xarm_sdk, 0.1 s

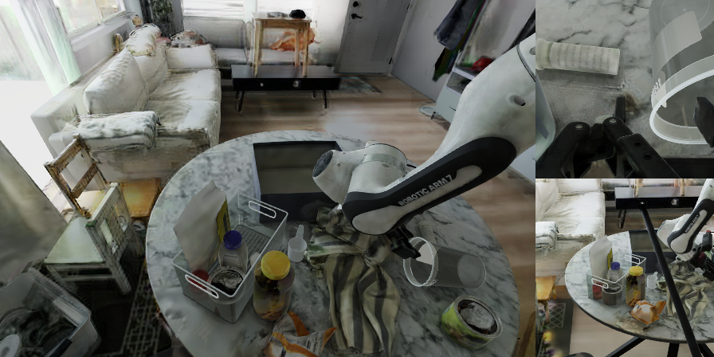R 429 -141 55, -59 -52 -61, -66 75 0, 59. Camera 370 431 585, 58 -53 -62, -65 -76 5
arm.set_servo_cartesian([428.7, -141.2, 55.4, 179.8, -52.1, -138.4])
arm.set_gripper_position(565)

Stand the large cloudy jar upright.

arm.set_servo_cartesian([431.7, -146.3, 54.6, 179.0, -52.2, -138.7])
arm.set_gripper_position(267)
